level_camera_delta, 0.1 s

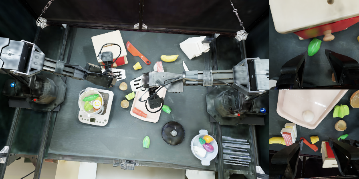R 51 736 248, -6 96 27, -96 2 -27, 62. L -125 816 315, -8 86 50, 99 2 11, 44. Camera 854, 0 96 27, 100 0 0

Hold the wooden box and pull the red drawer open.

R500500500500500500501 L496510509500500500502
